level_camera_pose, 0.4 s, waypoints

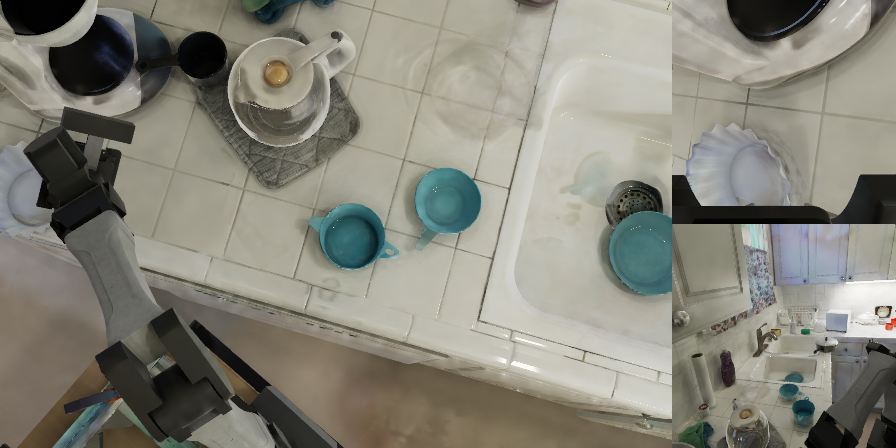R -389 1188 260, -36 81 45, 88 45 -11, 43. Camera 1252, 0 98 18, 100 0 0
R403797315464581545588545489043

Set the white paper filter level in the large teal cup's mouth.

R401804316466582546589543488042
